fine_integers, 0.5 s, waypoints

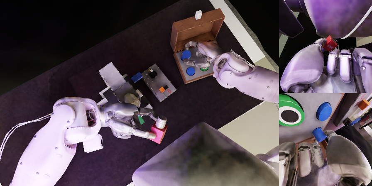R 434 -322 52, 38 47 -79, -72 69 7, 33, tips -57 -74 198, -52 -113 197, -28 -76 100, -9 -79 93, 10 -87 83. L 241 -5 349, -92 -38 0, 24 -57 -78, 34, tips -51 75 197, -50 119 198, -23 75 103, -3 77 97, 16 85 87. Camera 247 38 952, 17 -11 -98, -54 -84 0
43370,-32227,5208,-9726,23439,4144,3275,-5680,-7374,19769,-5194,-11309,19727,-2754,-7643,9970,-881,-7912,9318,953,-8682,8276,24058,-463,34941,-15993,-12078,19366,3400,-5100,7496,19734,-5029,11907,19814,-2262,7535,10282,-292,7723,9692,1566,8460,8715

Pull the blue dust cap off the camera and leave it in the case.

43297,-32227,5095,-9716,23548,4169,5235,-5771,-7158,19835,-5262,-11457,19771,-2758,-7648,9963,-882,-7912,9318,949,-8687,8272,24069,-474,34953,-15991,-12080,19376,1955,-5122,7449,19750,-5017,11882,19808,-2262,7535,10282,-290,7721,9695,1566,8460,8715
